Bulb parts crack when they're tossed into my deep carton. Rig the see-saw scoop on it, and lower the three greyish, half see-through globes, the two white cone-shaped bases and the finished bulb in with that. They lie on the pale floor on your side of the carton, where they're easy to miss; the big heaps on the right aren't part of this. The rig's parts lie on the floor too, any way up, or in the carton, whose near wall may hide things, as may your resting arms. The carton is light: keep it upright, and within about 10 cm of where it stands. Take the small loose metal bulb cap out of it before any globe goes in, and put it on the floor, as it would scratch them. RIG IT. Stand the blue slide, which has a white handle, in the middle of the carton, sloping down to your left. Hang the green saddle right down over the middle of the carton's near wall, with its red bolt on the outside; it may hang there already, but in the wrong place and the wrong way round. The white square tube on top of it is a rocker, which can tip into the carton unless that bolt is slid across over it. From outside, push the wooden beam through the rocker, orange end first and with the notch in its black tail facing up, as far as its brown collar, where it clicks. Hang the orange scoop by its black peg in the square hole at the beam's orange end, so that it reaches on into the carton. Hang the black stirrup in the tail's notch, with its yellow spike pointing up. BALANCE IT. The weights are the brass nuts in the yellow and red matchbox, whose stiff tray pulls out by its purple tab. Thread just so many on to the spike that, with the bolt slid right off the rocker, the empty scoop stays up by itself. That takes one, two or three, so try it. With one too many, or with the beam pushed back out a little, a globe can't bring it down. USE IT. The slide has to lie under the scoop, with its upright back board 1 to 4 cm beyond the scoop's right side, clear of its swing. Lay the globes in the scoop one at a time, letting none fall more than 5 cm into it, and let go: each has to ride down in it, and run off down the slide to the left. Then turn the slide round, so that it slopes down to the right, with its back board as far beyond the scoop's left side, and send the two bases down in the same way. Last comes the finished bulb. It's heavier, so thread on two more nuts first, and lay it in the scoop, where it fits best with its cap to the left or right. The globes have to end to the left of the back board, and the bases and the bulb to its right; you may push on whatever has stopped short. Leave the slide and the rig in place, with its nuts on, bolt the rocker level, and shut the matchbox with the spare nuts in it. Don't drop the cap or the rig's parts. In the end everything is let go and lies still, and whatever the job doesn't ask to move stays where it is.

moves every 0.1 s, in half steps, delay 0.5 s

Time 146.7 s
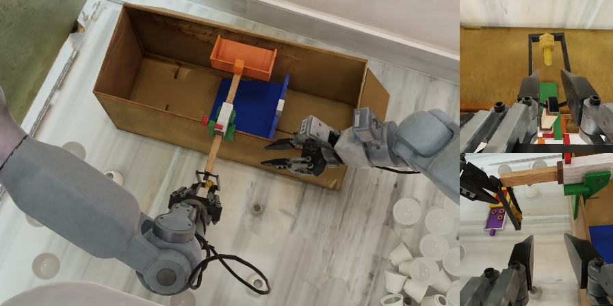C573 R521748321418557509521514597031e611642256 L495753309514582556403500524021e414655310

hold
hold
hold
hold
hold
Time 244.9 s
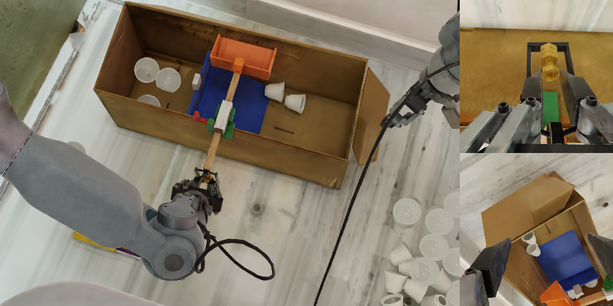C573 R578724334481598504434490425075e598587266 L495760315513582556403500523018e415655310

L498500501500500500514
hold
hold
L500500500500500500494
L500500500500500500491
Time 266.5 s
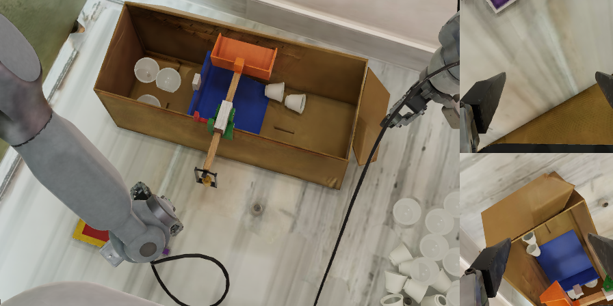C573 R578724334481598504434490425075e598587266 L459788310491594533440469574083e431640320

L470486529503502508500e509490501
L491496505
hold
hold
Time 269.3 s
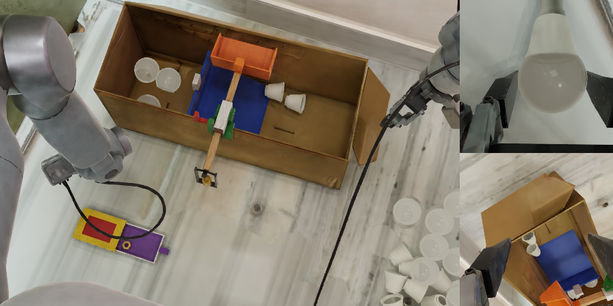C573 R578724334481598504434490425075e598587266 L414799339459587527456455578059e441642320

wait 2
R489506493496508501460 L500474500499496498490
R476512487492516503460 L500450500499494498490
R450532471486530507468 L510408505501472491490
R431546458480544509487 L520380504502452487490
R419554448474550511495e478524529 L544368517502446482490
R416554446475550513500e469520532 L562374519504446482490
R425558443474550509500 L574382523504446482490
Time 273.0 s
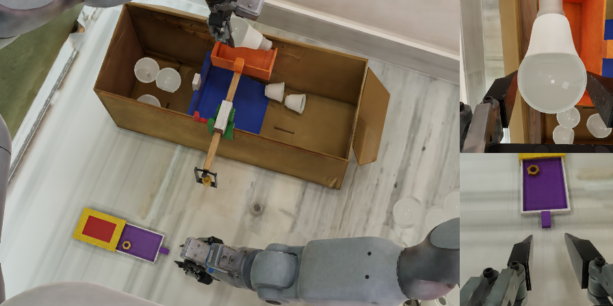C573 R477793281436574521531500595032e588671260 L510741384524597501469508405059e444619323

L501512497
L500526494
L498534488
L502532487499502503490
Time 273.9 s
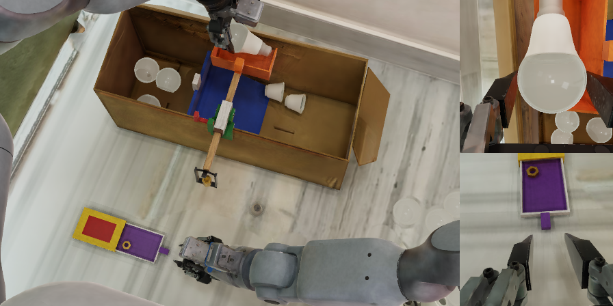C573 R477793281436574521531500595032e588671259 L510746382524597501469508405059e444622323

hold
hold
L499502498500500500514
L499500498500500500511
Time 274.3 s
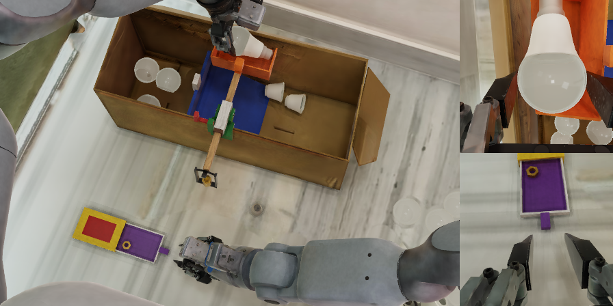C573 R477793281436574521531500595032e588671259 L511747382524597501469508405059e445623323

L499500498500500500508
hold
hold
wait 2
L494474502
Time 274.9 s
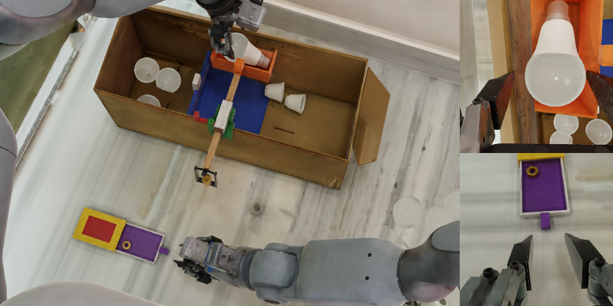C573 R477793281436574521531500595032e588671259 L511747382523597500468508405069e445623323

L488450502
L488440502
L491448499
L498472494
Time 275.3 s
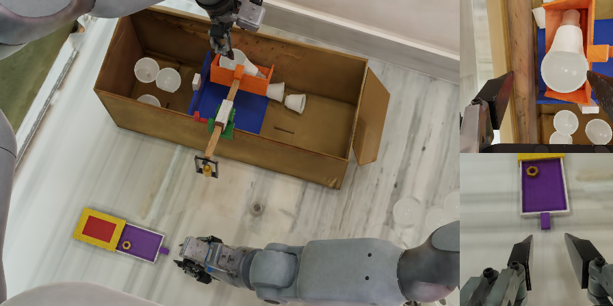C573 R477793281436574521531500595032e588671259 L511747382523597500469508405069e444621323

L501490497
L502500495
hold
hold
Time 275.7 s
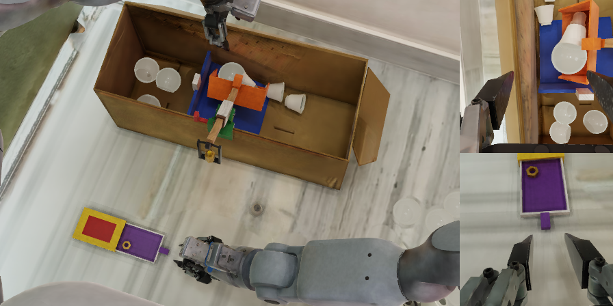C573 R477793281436574521531500595032e588671259 L508737382523597501469508405069e441616323

hold
hold
hold
hold
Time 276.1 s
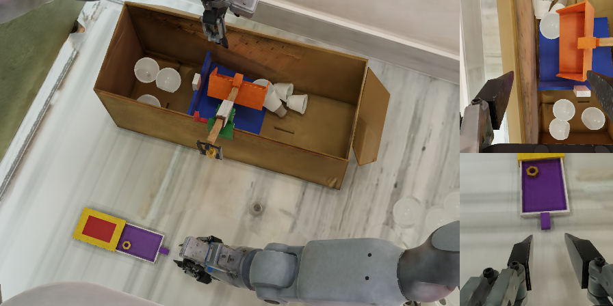C573 R477793281436574521531500595032e588671259 L508736382523597501469508405069e439615323

hold
hold
hold
hold
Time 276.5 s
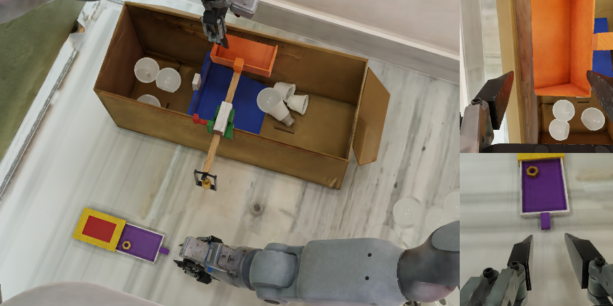C573 R477793281436574521531500595032e588671259 L508736382523597501469508405069e439615323

hold
hold
hold
hold
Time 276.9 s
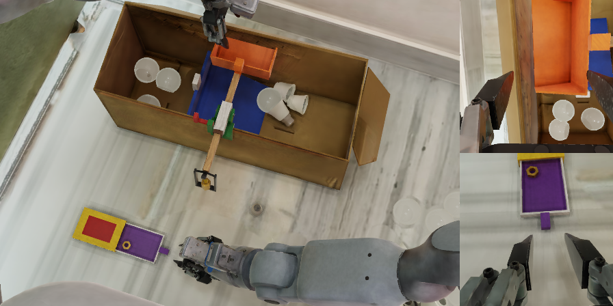C573 R477793281436574521531500595032e588671259 L508736382523597501469508405069e439615323

hold
hold
hold
hold
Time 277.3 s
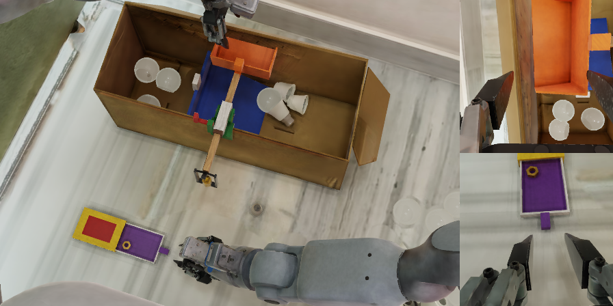C573 R477793281436574521531500595032e588671259 L508736382523597500469508405069e439615323

hold
hold
hold
hold
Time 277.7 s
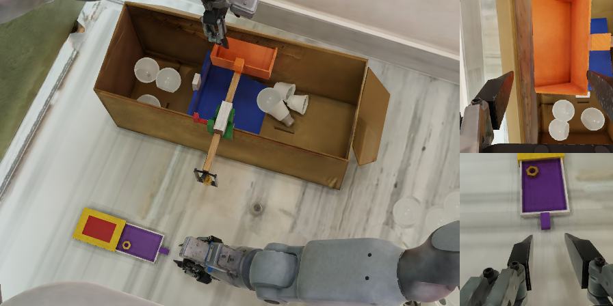C573 R477793281436574521531500595032e588671259 L508736382523597500469508405069e439615323

hold
hold
hold
hold
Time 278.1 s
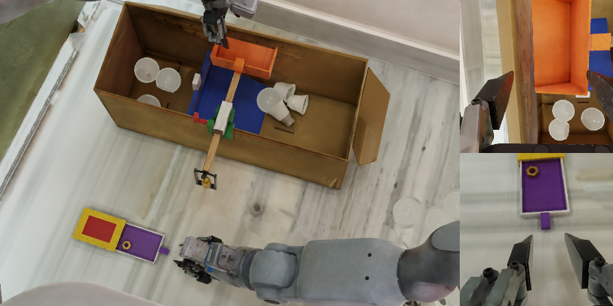C573 R477793281436574521531500595032e588671259 L508736382523597500469508405069e439615323

hold
hold
hold
hold
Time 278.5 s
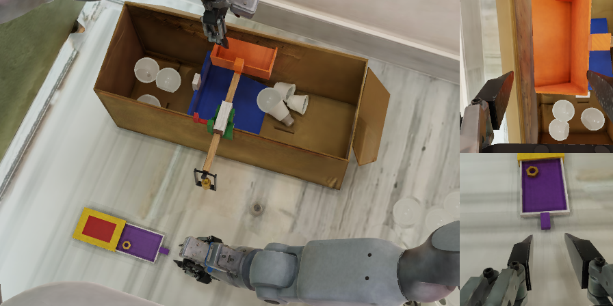C573 R477793281436574521531500595032e588671259 L508736382523597500469508405069e439615323

hold
hold
hold
hold
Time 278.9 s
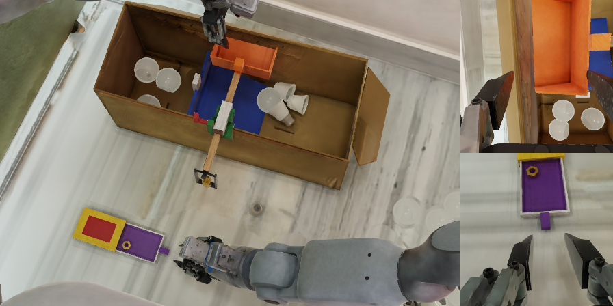C573 R477793281436574521531500595032e588671259 L508736382523597500469508405069e439614323

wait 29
L494496487499500503460
L487490475499498504460
L476476443499498509469
L466466412500500513488
L463462392499502515500
L464464383497502516500
L465470385499500515500
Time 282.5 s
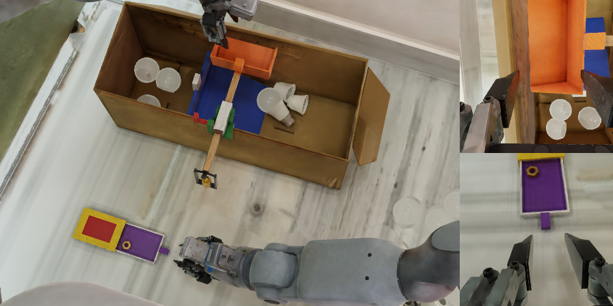C573 R477793281436574521531500595032e588671259 L506736379522598500470507405040e437612323

L463474386499500515500
L468494401498502513500e502450487
L476512424498502511500e523458492
L477522459499502511500
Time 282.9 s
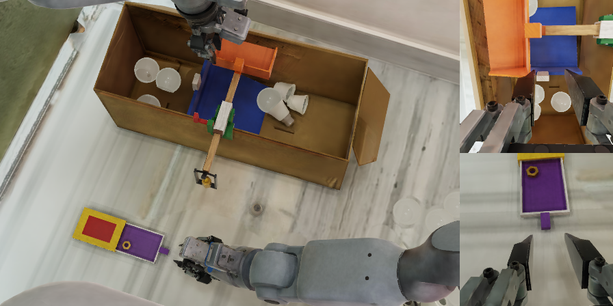C573 R477793281436574521531500595032e588671259 L498729361511599500471503404028e428601320

L487522481
L498514494e523488500
L499506496e523484499
L498498505
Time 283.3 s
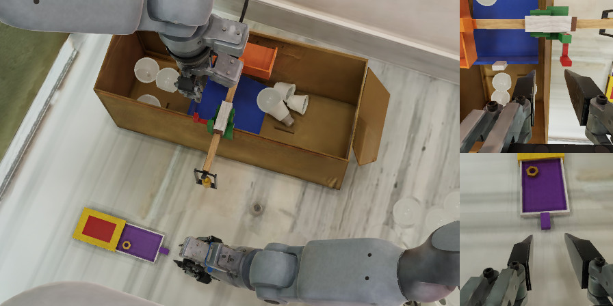C573 R477793281436574521531500595032e588671259 L492728341501600499472499404028e425594318

L499498504
hold
hold
L501518504
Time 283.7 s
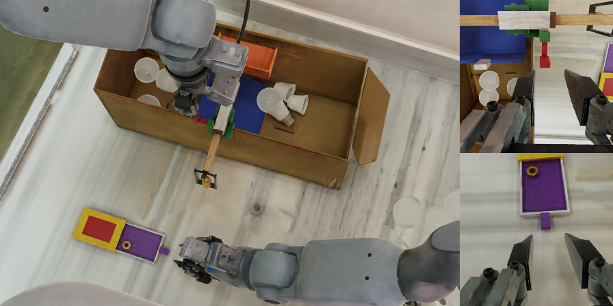C573 R477793281436574521531500595032e588671259 L490731338499600498471498404028e428592318

L501538504
L498550501e539514510
L497548499e545508508
L494526502
L494510502
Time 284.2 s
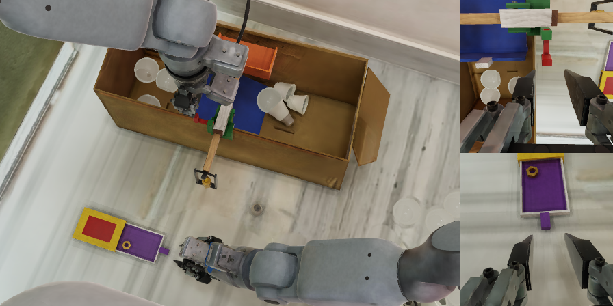C573 R477793281436574521531500595032e588671259 L490731339499600499471499404028e431592318

hold
hold
hold
L500502500498500501479
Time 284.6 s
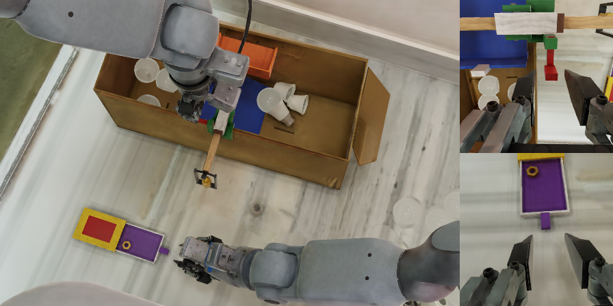C573 R477793281436574521531500595032e588671259 L491739339499600499471499404028e435593319

L500502500498500501479
L500500500500500500486
L499500498500500500495
L499500498500500500495
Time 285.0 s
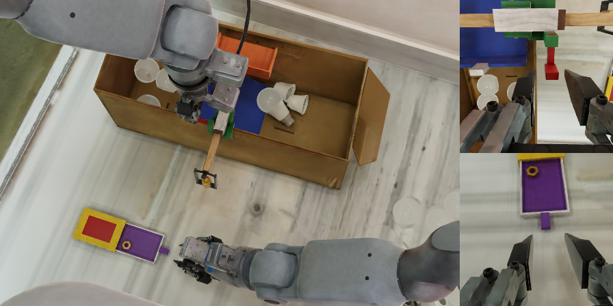C573 R477793281436574521531500595032e588671259 L490739339499600499471499404028e436594319

hold
hold
hold
hold
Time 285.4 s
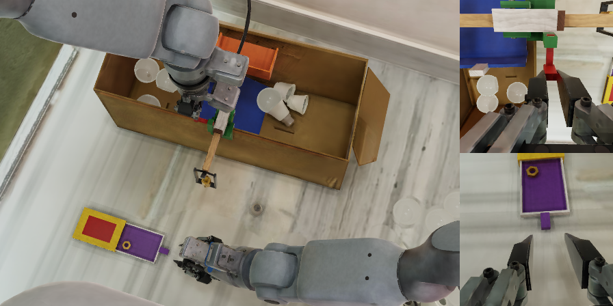C573 R477793281436574521531500595032e588671259 L490740339499600499471498404012e436594320

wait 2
L502502499
L504502499
L511502496
L518502496e539486497
L521502495e547482496
L512502498
L506502500
L504502501
hold
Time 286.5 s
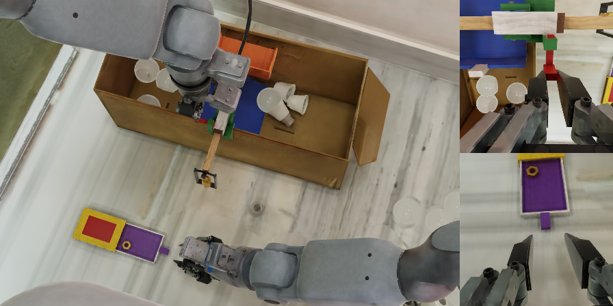C573 R477793281436574521531500595032e588671259 L493740338500600498472498404012e438594320

hold
hold
L502502499500500500517
L502502499500500500517
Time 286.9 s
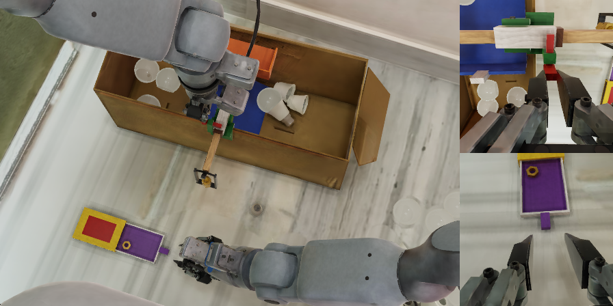C573 R477793281436574521531500595032e588671259 L494740338499600499471498404012e443592319

L502502499500500500513
hold
hold
hold
hold
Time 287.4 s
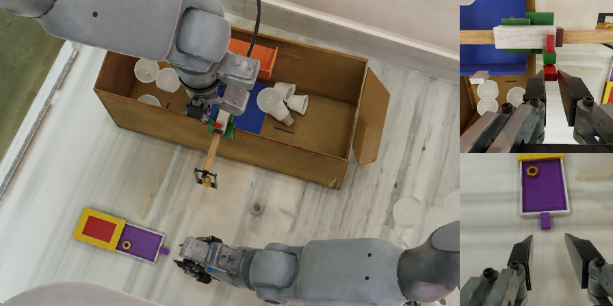C573 R477793281436574521531500595032e588671259 L494740338499600498471498404024e443592319

L501476502
L501454502
L501446504
L498452501
L497474499e508468487
L499490498e512482492
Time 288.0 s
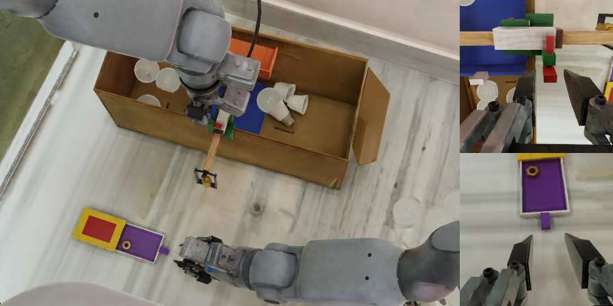C573 R477793281436574521531500595032e588671259 L494739338499600498471498404027e443591319

L494500500
L496500499
L496500501
L496500501
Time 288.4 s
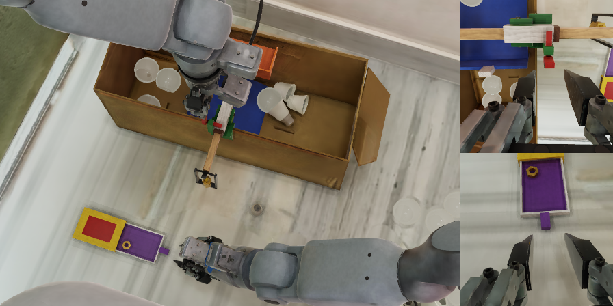C573 R477793281436574521531500595032e588671259 L495730338500600498472498404027e442585317

hold
hold
hold
L493504498500508500540
L486508496498516501540
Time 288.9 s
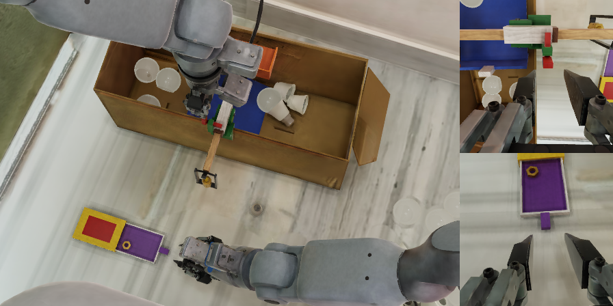C573 R477793281436574521531500595032e588671259 L495730338499600498472498404027e443584316

L468516492499534503540
L456520494499550504535
L447524488498556505523
L446524491498558505512
L443524488496558506500e486508503
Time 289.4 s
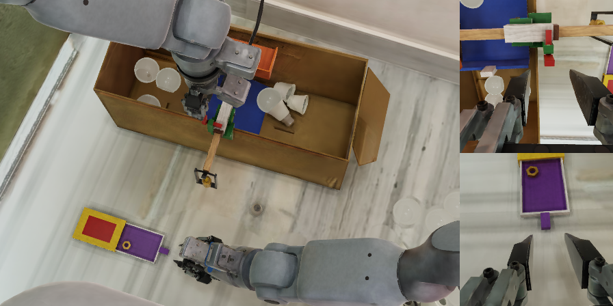C573 R477793281436574521531500595032e588671259 L493731338499600498466498406057e443583316

L445526487496560506500e480512505
L447530482495558504500
L449530480495558504500
L446532478495558504500
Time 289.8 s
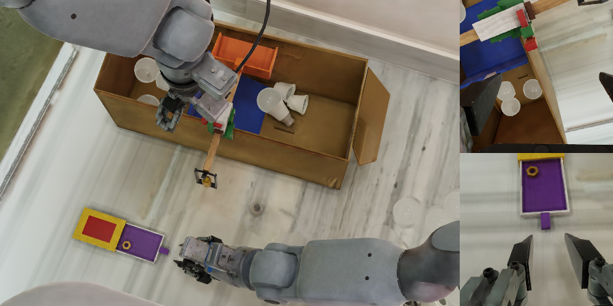C573 R477793281436574521531500595032e588671259 L484735337496600499431497428091e444583316

L447532476494558502500e487514506
L445536470492558503500e481518507
L446538466492556503500
L448540461494556502500
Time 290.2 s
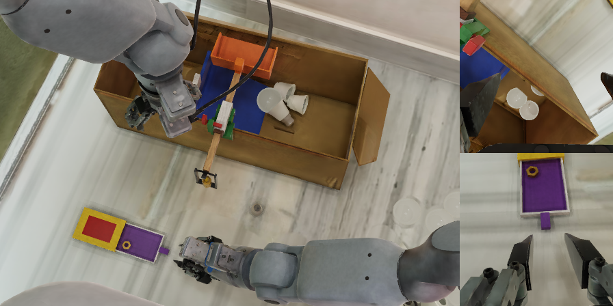C573 R477793281436574521531500595032e588671259 L473740336493600500406493466091e442584316

L448540459494558500500
L448542452492558501500
L447544451492558501500e489530510
L448546448492558501500e485536512
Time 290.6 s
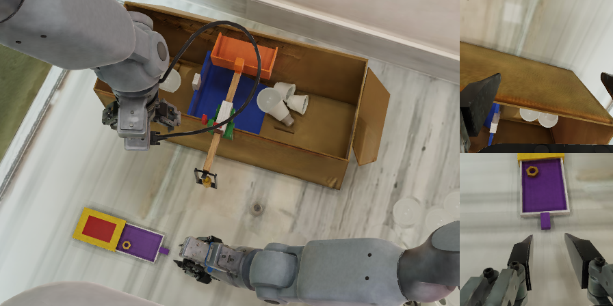C573 R477793281436574521531500595032e588671259 L463747332491600501401491510091e441586317

L449548444493556498500
L450550441493558498500
L447552438494558500500
L450554441494558500500e489556512
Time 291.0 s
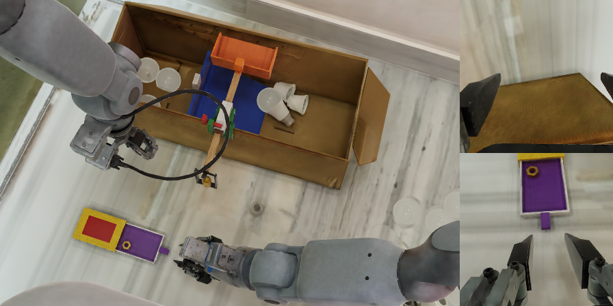C573 R477793281436574521531500595032e588671259 L454754326492600502412492548091e441590318

L449554439494558500500e476560510
L451556443495556498500
L453558444495558498500
L452560453496558501500e498572505
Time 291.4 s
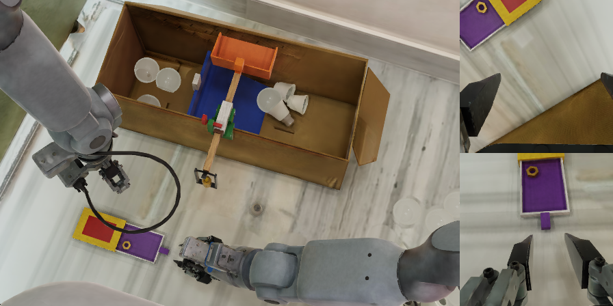C573 R477793281436574521531500595032e588671259 L443765315494600502446495584091e440599321

L456560458496556501500e484574501
L471554470497544499500
L478548478500538500500
L488534489500528500500e482536498
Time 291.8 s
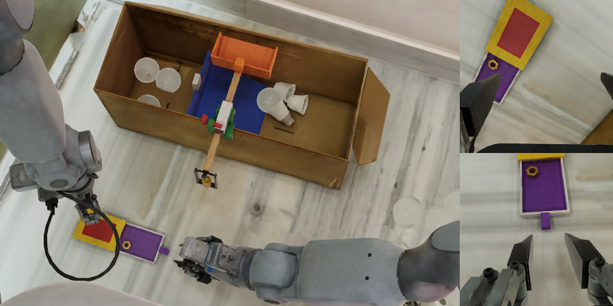C573 R477793281436574521531500595032e588671259 L434776305497600501488499599091e440611323

L493522492498516501500e461520497
L500510500
L504506501
hold
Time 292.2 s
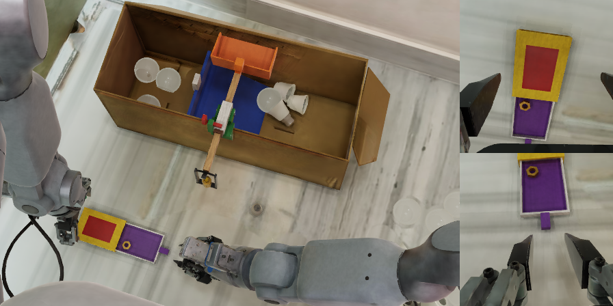C573 R477793281436574521531500595032e588671259 L428786299498600501524499597091e440622323

hold
hold
hold
hold
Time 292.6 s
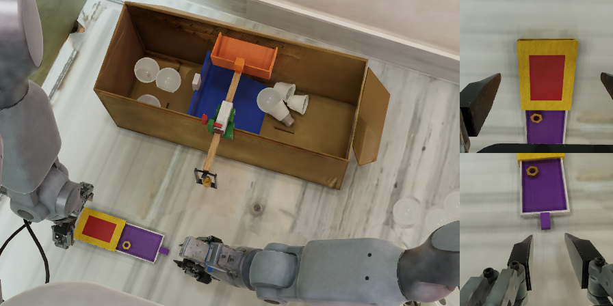C573 R477793281436574521531500595032e588672259 L427789298498600501531500595091e437626323

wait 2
R489512504 L499516498
R477524508 L499534498
R467532507 L497546499
R467536509 L498550501e469546490
R469534509 L501548502e464542489
R474532509e472534480 L501544502
R485518505e487524481 L503526503
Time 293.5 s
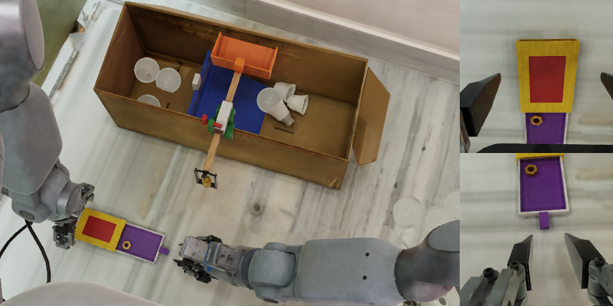C573 R475795282436574521531500595032e585673259 L427792298497600500531500595091e436630322

R497506503 L501508502
R498500501
hold
hold
